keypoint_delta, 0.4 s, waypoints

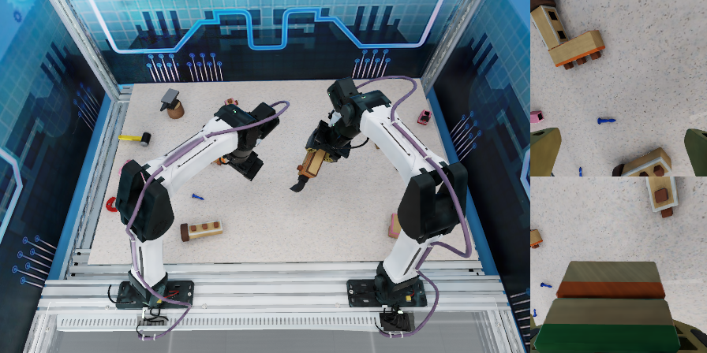R 127 763 507, -40 91 11, 86 41 -31, 31. L -101 773 488, -23 93 29, 80 35 -48, 86. Camera 933, -2 87 49, 100 2 0

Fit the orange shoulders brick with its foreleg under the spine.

R486485488536514515517496533 L457525549535496494513520486
